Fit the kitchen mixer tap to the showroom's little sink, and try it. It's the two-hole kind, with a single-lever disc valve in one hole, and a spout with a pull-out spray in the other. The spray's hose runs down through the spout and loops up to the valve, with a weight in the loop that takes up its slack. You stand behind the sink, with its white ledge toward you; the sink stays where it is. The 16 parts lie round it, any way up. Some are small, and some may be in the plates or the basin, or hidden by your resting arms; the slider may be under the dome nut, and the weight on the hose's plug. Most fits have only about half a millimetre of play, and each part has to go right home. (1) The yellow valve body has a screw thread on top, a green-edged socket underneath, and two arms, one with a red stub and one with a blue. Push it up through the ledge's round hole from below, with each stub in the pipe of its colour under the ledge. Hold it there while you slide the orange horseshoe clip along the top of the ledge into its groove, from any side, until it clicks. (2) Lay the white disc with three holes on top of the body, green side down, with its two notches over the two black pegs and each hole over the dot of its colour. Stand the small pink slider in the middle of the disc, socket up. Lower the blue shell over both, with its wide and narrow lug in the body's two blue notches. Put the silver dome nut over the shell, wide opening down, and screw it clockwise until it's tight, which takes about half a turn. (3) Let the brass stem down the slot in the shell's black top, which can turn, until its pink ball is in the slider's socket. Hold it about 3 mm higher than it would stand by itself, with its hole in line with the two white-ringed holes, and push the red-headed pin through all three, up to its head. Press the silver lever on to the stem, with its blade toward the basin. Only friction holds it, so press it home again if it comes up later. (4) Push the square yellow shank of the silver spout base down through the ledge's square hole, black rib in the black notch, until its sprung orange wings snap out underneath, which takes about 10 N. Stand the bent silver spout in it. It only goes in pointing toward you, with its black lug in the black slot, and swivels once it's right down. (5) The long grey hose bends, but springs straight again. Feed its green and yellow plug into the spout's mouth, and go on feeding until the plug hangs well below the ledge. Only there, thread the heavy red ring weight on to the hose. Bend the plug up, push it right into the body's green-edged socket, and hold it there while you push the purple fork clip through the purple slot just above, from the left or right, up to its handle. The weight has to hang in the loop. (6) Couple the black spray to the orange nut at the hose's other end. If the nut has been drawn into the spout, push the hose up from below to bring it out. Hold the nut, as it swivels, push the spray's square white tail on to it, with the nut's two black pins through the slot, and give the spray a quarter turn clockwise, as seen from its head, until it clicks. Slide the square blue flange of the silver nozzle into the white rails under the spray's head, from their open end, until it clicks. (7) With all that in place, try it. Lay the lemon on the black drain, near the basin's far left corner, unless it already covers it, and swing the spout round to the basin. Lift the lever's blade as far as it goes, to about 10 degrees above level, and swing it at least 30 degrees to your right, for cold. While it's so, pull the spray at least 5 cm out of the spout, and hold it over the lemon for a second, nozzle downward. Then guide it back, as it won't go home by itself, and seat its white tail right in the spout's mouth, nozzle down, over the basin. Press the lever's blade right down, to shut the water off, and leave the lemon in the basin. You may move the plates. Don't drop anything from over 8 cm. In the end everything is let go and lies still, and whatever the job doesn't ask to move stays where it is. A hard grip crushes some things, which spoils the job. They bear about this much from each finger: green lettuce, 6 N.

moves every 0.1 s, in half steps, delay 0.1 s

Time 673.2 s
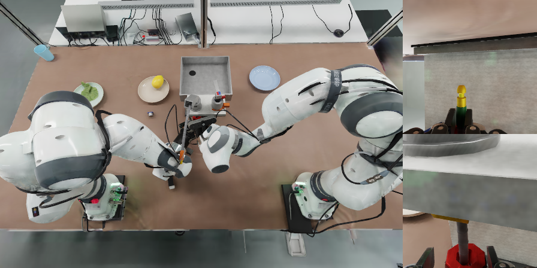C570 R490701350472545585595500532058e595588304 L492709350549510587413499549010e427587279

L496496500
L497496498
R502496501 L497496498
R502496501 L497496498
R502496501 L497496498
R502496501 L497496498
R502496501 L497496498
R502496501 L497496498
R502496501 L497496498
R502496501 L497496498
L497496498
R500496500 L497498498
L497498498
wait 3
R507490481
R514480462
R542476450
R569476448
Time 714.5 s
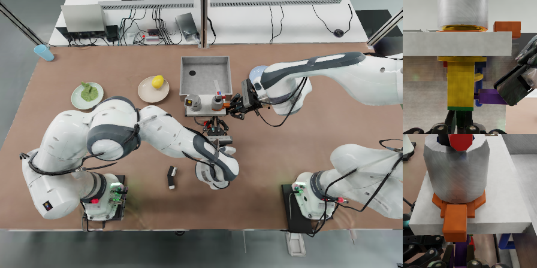C570 R526685347425566501499497600015e637568288 L516693349496495600600501504010e438610297

R471490494 L503492499
R475490495 L503492499
R477490496 L503492499
R500500500500500500490 L503492499
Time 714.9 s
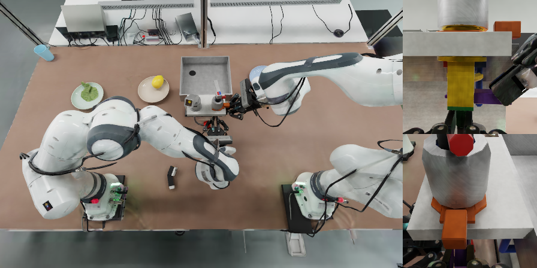C570 R525685347425566501499497600015e635567287 L516693349496495600600501504010e438610297

L503492499
L503492499
L503492499
R500500500500500500519 L503494499
R500500500500500500519 L503496499
R500500500500500500519 L503500499
R500500500500500500511 L500502500
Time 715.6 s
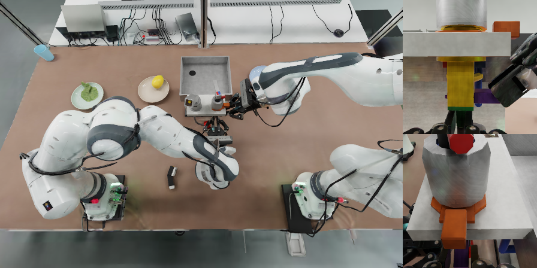C570 R524685347425566501498497600028e635567287 L516692349496494600600501504010e438610297

L498506499
R502504497 L498508499
R504504498 L498510499
R504504498 L498514499
R504504498 L496516500
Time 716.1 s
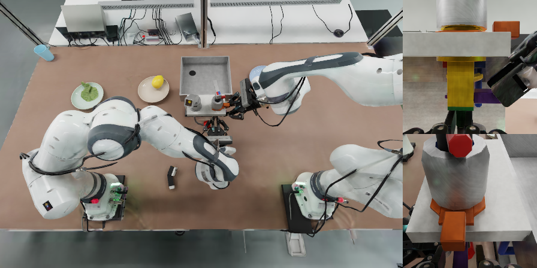C570 R524685347424565501499497600034e635567287 L516692349496494600600501504010e438611297

R504504498 L496518500e498514515
R504504498 L496518500e498512515
R504504498 L497518498
R504504498 L497518498
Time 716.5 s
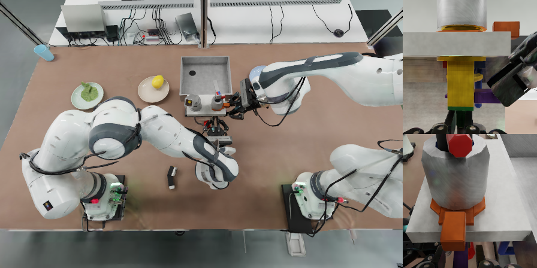C570 R524685347424565501498497600034e635567287 L516692349496493600600500504010e438611297

R504504498 L497518498
R504504498 L497518498
R504504498 L497518498
R504504498 L497518498
R503504499 L497518498
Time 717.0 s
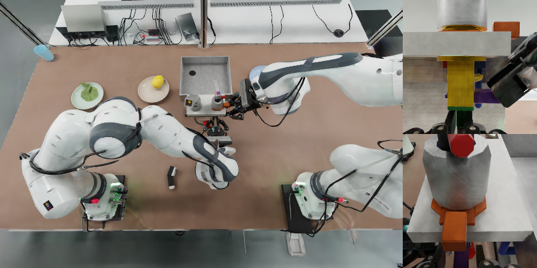C570 R524685347425566501498496600034e634567287 L516692349496492600600500504010e438612298

L497518498
L497518498
L497518498
L497518498
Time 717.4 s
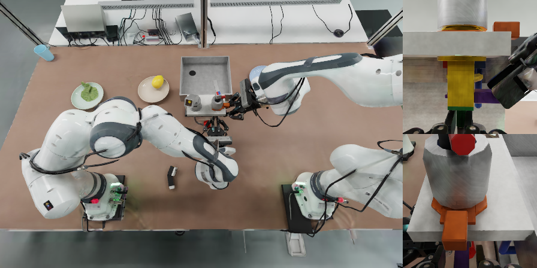C570 R524685347425566501498496600034e634567287 L516692349496492600600500504010e438612298

L497518498
L497518498
L497518498
L497518498
L497518498
L497518498
L497518498
L497518498
L498520499
L498522499
L498524499
L498526499
L498528499
L498528499
L498528499
L498528499
L498528499
L498528499
L498528499
L498528499
L498528499
L498528499
L498524499496500500527
L498518499496500500527
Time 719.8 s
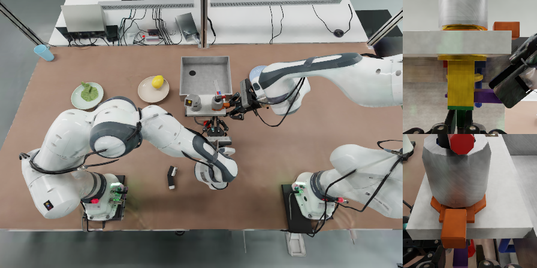C570 R525685347425566501498497600034e634567286 L516693349497492600600500503010e438612298

L498518499496500500527
L500518500496500500515
L503516499
L504516500
